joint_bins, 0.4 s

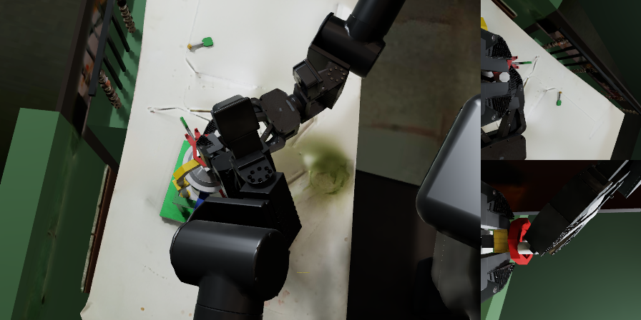R joints 103 -115 -54 -121 -49 -38 -28, 419 -55 260, 70 72 0, 72 -70 0, 28. L joints 88 141 98 -124 124 41 48, 409 -69 317, 45 -54 -71, -77 -64 0, 13. Camera 304 198 1105, 8 -29 -96, -97 -26 0

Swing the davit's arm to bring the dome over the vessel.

128 128 128 128 128 128 128 76 128 128 128 129 128 128 128 32
